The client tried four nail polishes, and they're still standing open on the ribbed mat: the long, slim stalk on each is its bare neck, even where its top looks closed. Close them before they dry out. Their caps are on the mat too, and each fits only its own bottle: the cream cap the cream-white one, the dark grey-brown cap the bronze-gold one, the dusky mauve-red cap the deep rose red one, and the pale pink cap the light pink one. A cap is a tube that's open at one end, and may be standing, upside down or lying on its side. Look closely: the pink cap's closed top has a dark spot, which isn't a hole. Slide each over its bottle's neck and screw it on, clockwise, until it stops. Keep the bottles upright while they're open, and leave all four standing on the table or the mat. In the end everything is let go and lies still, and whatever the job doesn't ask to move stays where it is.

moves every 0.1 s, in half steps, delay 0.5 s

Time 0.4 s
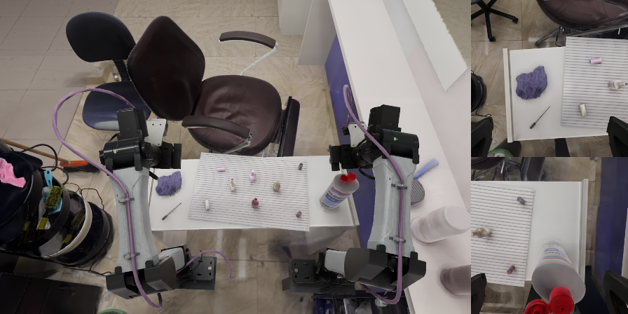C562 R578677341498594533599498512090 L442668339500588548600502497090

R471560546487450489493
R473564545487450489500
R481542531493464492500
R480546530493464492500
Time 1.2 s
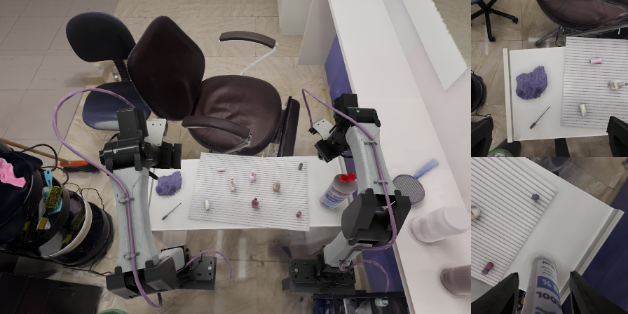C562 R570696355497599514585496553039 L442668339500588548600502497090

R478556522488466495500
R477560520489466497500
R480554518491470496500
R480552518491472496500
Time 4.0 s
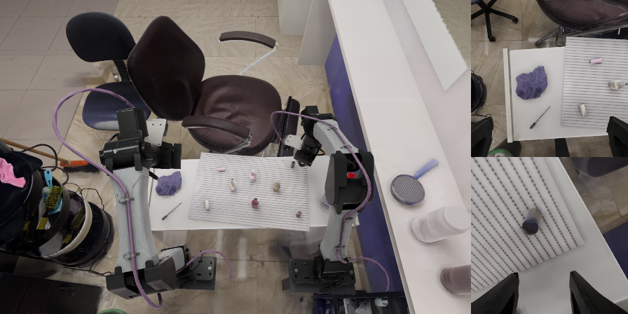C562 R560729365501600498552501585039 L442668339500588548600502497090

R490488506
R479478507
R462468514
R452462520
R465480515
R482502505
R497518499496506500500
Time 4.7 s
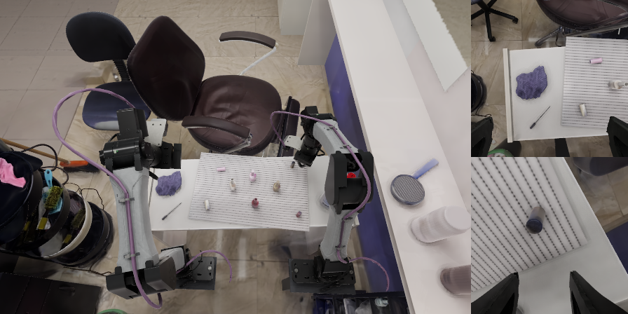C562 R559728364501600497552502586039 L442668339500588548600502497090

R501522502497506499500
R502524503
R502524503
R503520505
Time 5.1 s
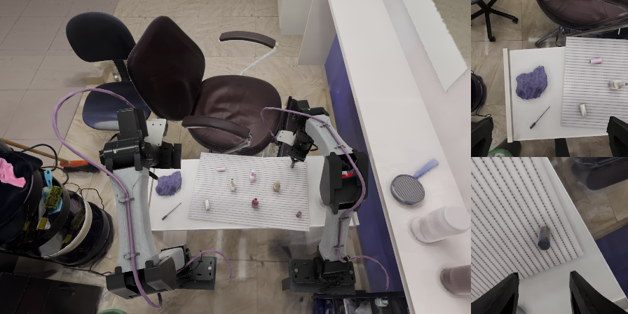C562 R552724367501600499550500587039 L442668339500588548600502497090

R503514505
R502510508
R501510506
R503510505
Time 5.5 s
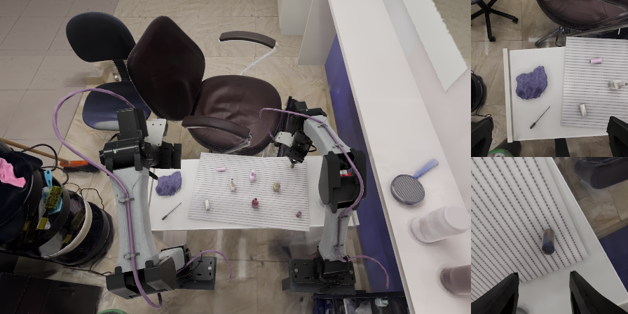C562 R552725366501600497551502586039 L442668339500588548600502497090

R503510505
R503508505
R502506503
hold
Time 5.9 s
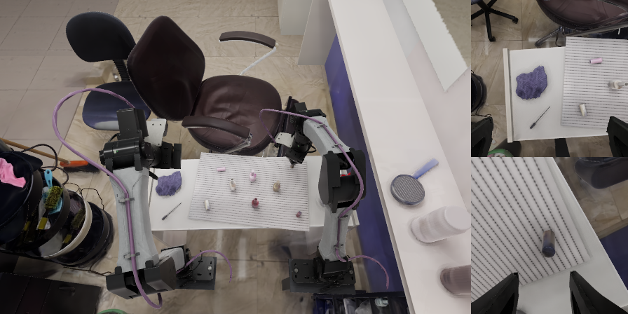C562 R552726366501600497551502586039 L442668339500588548600502497090

hold
hold
hold
hold
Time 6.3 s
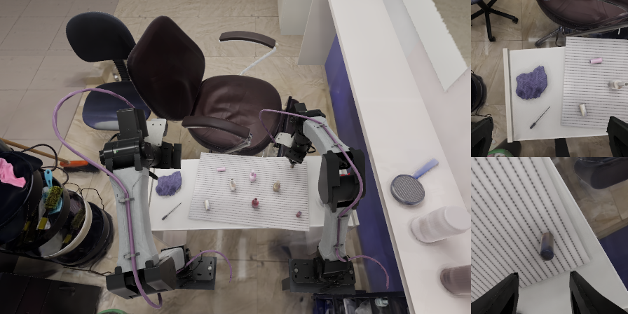C562 R552728367501600497552502585039 L442668339500588548600502497090

R502514499
R503528498
R503528498
R502528503
R499524507
R499522507
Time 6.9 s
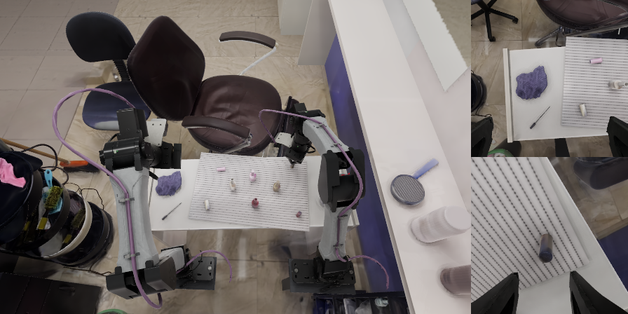C562 R552728367501600498552501585039 L442668339500588548600502497090

R500522504
R501518506
R500518504
R500518504
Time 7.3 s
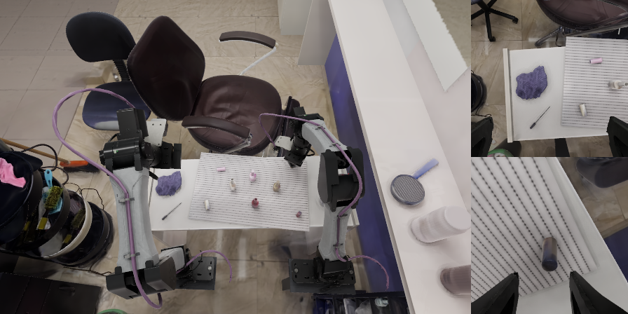C562 R552732366501600497552502585039 L442668339500588548600502497090

R500516504
R500510504
R500504504
hold
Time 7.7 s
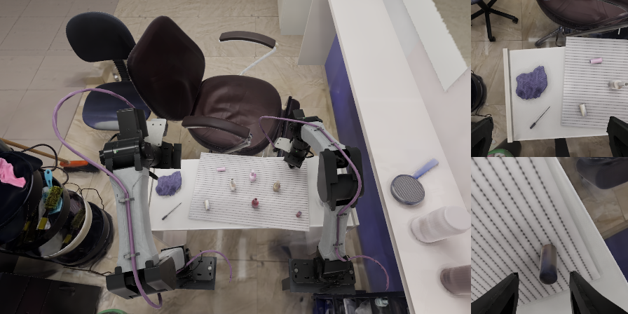C562 R552736366501600497552502585039 L442668339500588548600502497090

hold
hold
R500500500500498500462
R500500500500498500462
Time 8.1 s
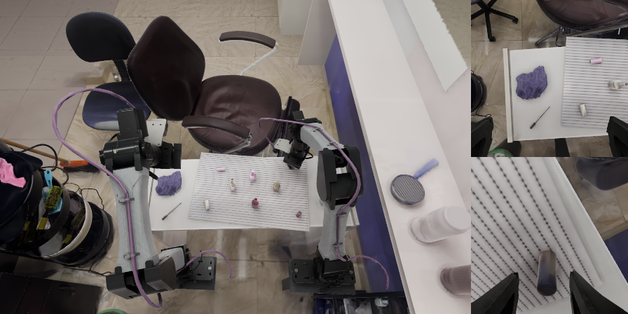C562 R552737367501600498552502585039 L442668339500588548600502497090

R500500500500500500483
R500500500500500500486
R500500500500500500486
R500502500500500500486
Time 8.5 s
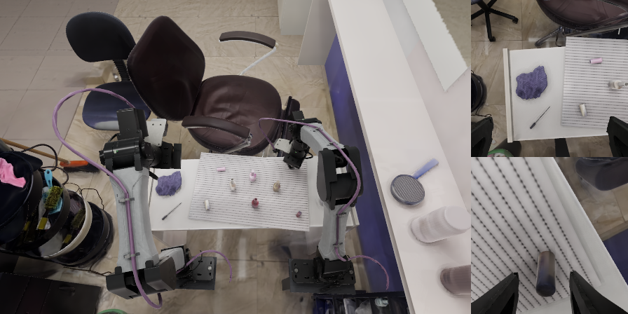C562 R552737367501600498552501585028 L442668339500588548600502497090

R500486500 L511506508505506497500
R500470500 L522512515510510494500
R490446490500492500490 L541522528518520487500
R479424482501484502490 L557522537528528484500
R464410470504474503490 L569518546535534480500
R450400459506466503490 L573512553539536480500
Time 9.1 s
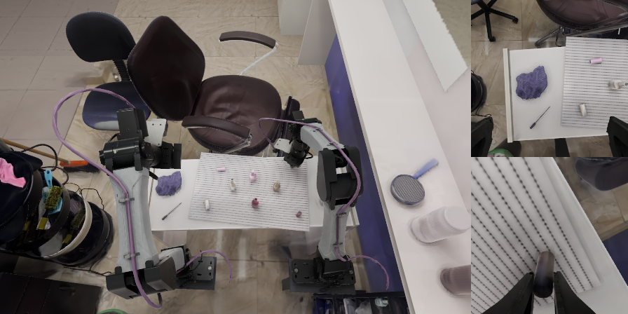C562 R552737367501600498552501585015 L442668339500588548600502497090

R455412465506470503490 L556498547534530483500
R457426453504468503490 L556494547535530485462
R460440442500464500490 L559494547537530484462
R464448444500468500490 L556498538533528486480
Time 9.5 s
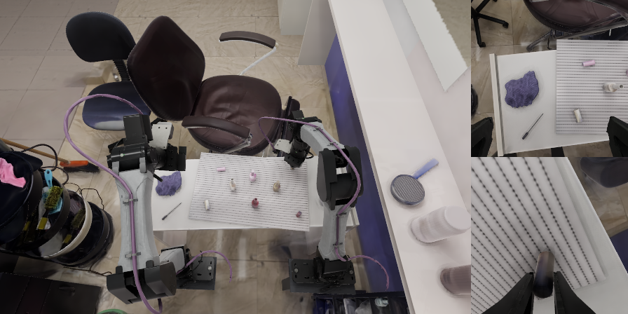C562 R551734364502600494549504587015 L448676342510585552599496488090

R458440438501462502490 L559498540534530483500
R460438437504460503490 L559494545537532484500
R469444442501466502490 L556492538535528485500
R474456446501470502490 L557492539535530485500
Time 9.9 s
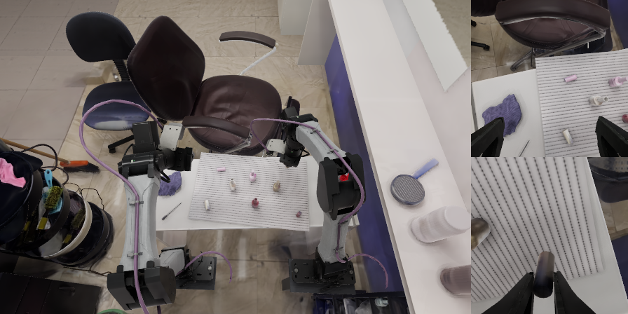C562 R544725360501600497536502593015 L454680347522578559597491477062

R481470453501474502490 L556492538533528486500
R486478455501476502490 L553494537531528485500
R489478467501482502490 L543492528525522488500
R492474482504488503490 L537490525524520489500
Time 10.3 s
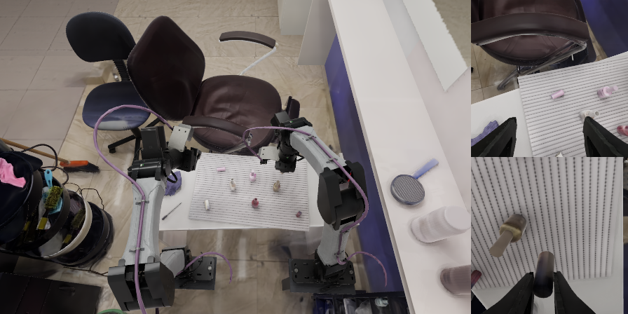C562 R537718350502600497516502599015 L462685353536568564592486463052

R496476489504494503490 L535488522522518490500
R497478490504496503490 L533492518518518492500
R497478490504496503490 L531496515517516493500
R497478490504496503490 L528496514515516494500
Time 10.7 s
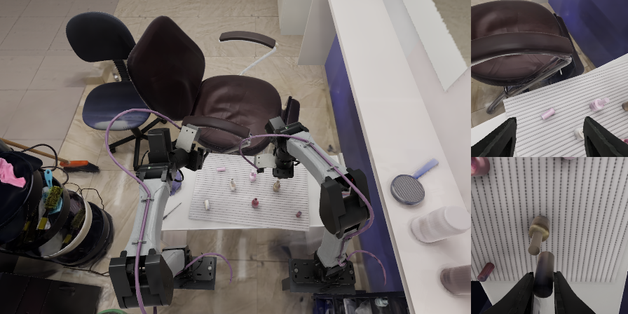C562 R534717344503600496505504600015 L468687357546559566587485453052

R498478492504496503490 L527496512514514492500
R498480492 L527496512512514493500
R499488494 L525496507510512494500
R500496496 L521494504509510495500
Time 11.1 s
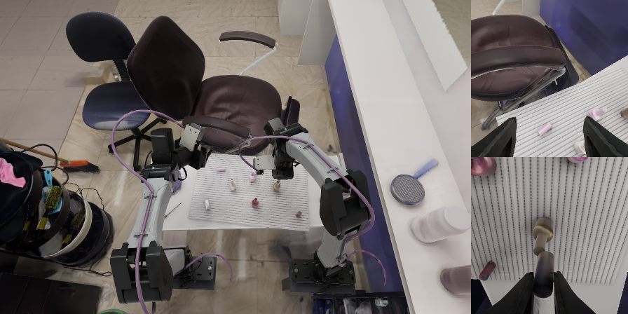C562 R534717344503600496504504600015 L471688359551553567584486447052

L514492501507508496500
L513492499505508497500
L512496498503506498500
L511496499503506498500
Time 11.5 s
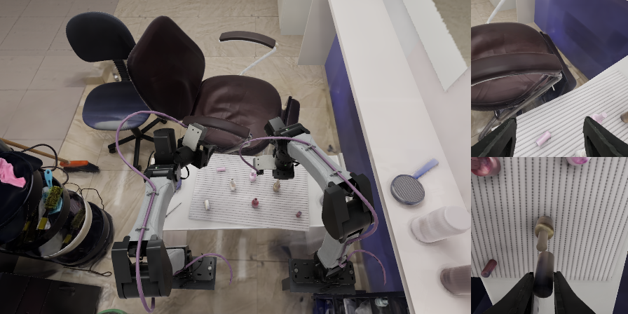C562 R534714343502600499502501600015 L473689361555549567581486444052

L509498500503506498500
L506498499
hold
hold
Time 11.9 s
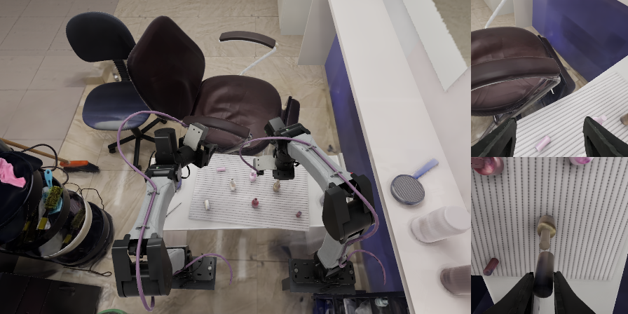C562 R534714342502600498502502600015 L474688362557547568580487442052

hold
hold
R499506498
R500512496
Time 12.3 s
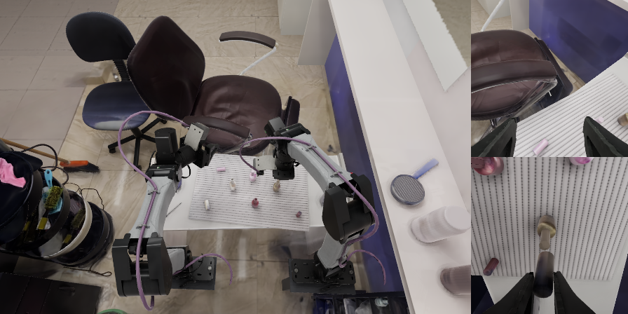C562 R534714342502600498502502600015 L475688362559546567579487440052

R500518496
R497518499
R496516505
R495516507
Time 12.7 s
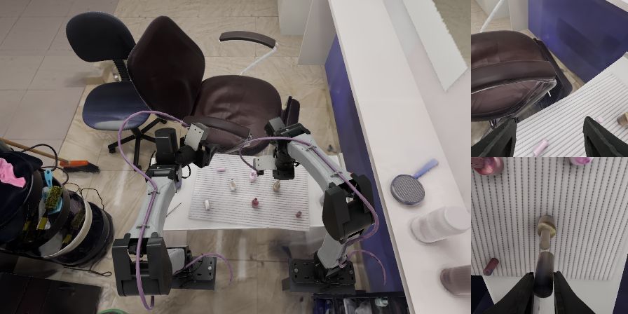C562 R534714342502600498502502600015 L475688362559545567579487439052

R497518506
R497520506
R497520506
R497522506
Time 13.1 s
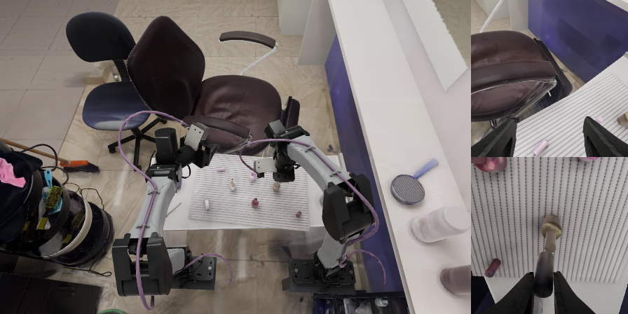C562 R534716341503600497502503600015 L475688362559545567578487439052

R497522506
R496524505
R496524505
R496526505
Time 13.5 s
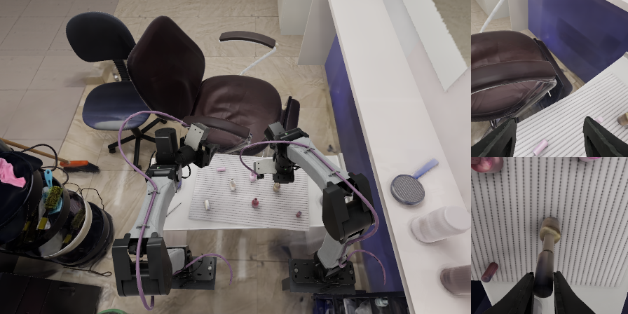C562 R534719341502600497502503600015 L475688362559545567578487439052

R496528505
R497530504
R497530504
R497532504
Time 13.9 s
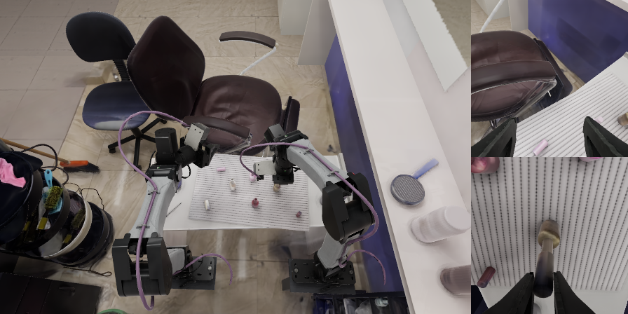C562 R534721341502600498502502600015 L475688362559545567578487439052

R497532504
R497534504
R497534504
R498534501
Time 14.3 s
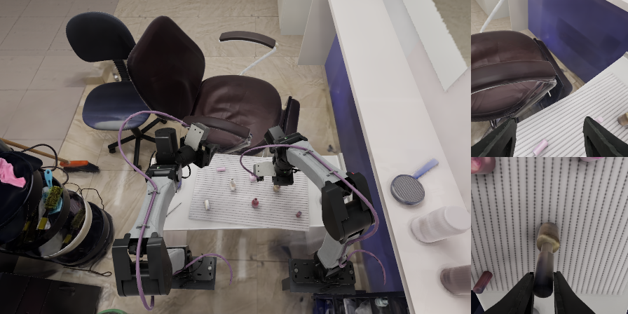C562 R534723341502600499502501600015 L475688362559545567578487439052

R498528501
R498520501
R500518500
R500518500
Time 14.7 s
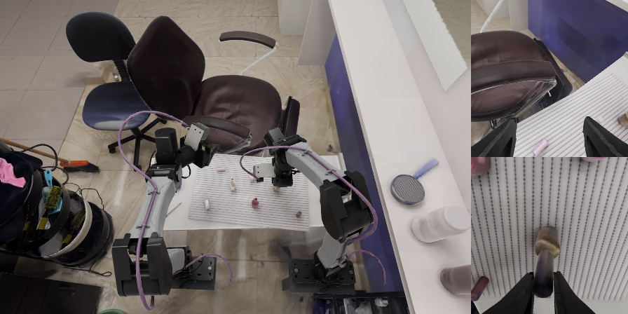C562 R534726342501600499502501600015 L475688362559545567578487439052

R500518500
R500518500
R500518500
R500500500500500500490
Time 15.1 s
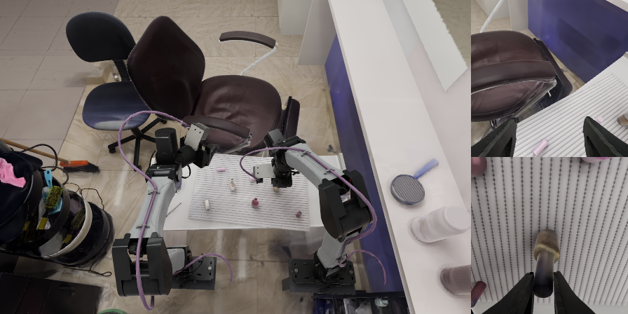C562 R534727342501600499502501600015 L475688362559546567578487439052

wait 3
R501506497500508500490
R503516496497518499490
R503524494497526499490
R503526494497524499490
R503526494497558499490
R502526492495594498490
R502526492495626498490
R502524492495642498490
R502524492495650498490
R502522492495654498490
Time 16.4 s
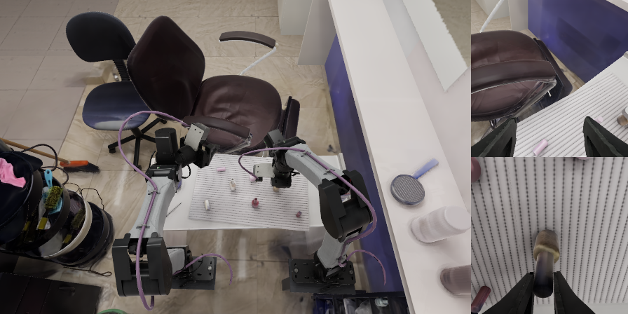C562 R534728342500600500512500599015 L475688362559546567578487439052

R503522494495656498490
R503522494495658498490
R503522494495658498490
R504522495495658498490
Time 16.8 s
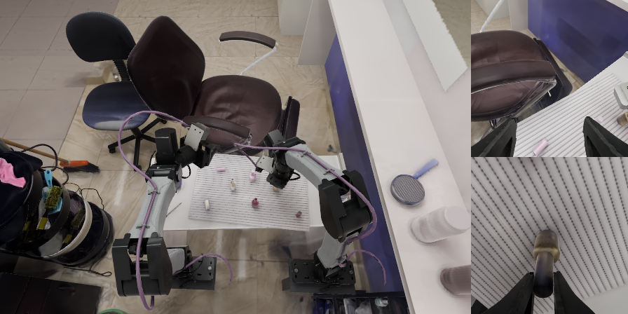C562 R534728342500600500568500573015 L475688362559546567578487439052

R505522497495658498490
R505520497495658498490
R506522499496658497490
R507522501496660497490
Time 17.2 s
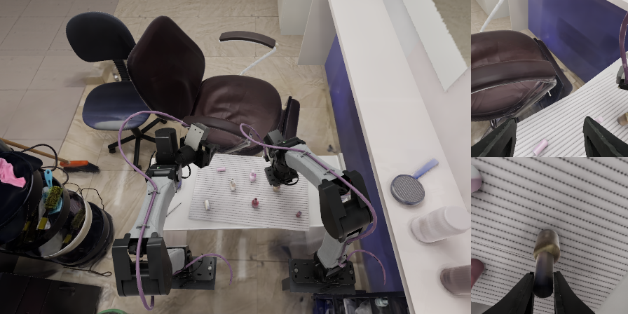C562 R534728342499600500598501519014 L475688362559546567579487439052

R507524501496660497490
R509524500496660497490
R509524500495618496490
R510524497495576496490
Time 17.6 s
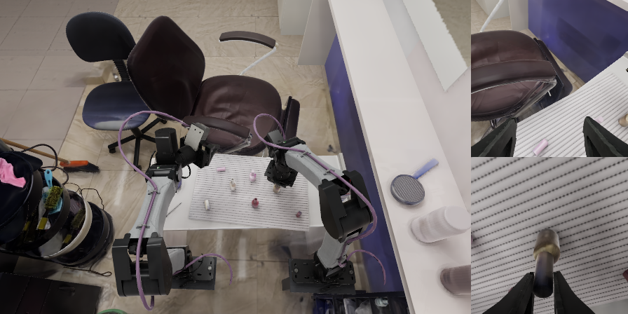C562 R534728341498600500586502449014 L475688362559546567579487439052

R510524497495540496490
R510524497495522496490
R500500500500500500490
R500500500500500500490
